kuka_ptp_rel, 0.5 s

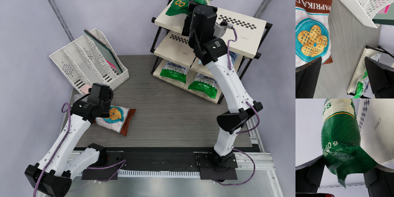R joints 29 108 133 -30 40 97, 505 -123 518, 98 -19 -8, -7 7 -99, 73. L joints -20 55 54 -55 -25 -100, 256 259 207, 61 22 -76, 79 -11 61, 86. Camera -126 32 914, 49 3 -87, 1 -100 -2

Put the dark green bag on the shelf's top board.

R: PTP_REL {A1 0.00, A2 0.00, A3 -0.07, A4 0.08, A5 -0.02, A6 0.00}
R: GRIP(32.3)
